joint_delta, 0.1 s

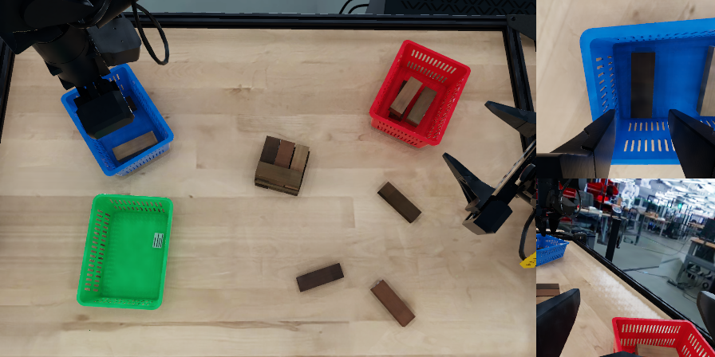R joints 10 9 1 3 52 -9, 100 -256 173, 66 75 -4, 74 -64 22, 80. L joints 41 95 66 -59 -3 12, 201 248 83, 6 2 -100, -87 -49 -6, 35. Camera -118 16 708, 29 -3 -96, -1 -100 3

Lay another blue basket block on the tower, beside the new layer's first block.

L499500499501500500501
